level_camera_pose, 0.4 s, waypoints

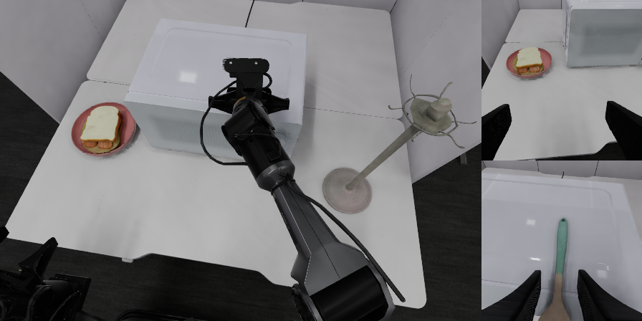R 19 478 394, 4 62 79, 100 0 -4, 39. L -410 516 79, 20 47 86, 98 -3 -21, 100. Camera 783, 0 90 43, 100 0 0
R505620349504562579600500496039 L397629270520547586598497479100

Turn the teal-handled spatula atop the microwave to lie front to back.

R504622352510564576599498489040
